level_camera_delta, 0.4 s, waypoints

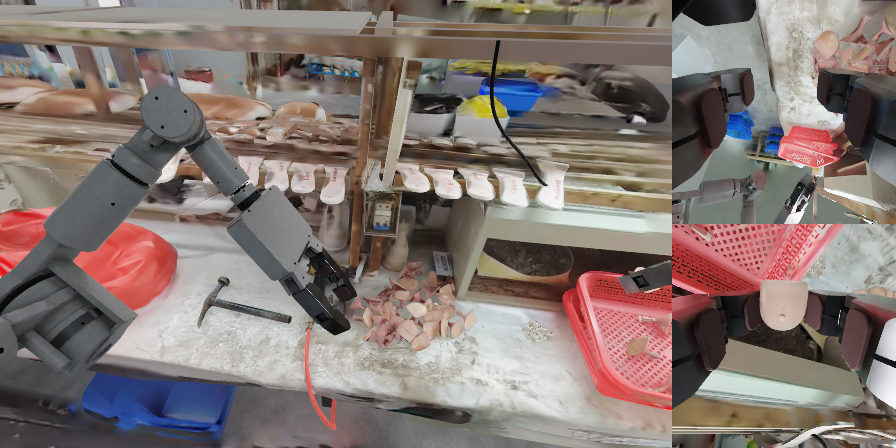R 605 467 444, -18 88 44, -95 -3 -32, 45. L 21 528 414, 60 76 -24, 21 13 97, 81. Base. Camera 701, 0 60 80, 100 -1 0

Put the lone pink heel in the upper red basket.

R516494494502499497499 L500500500500500500498 B500500499
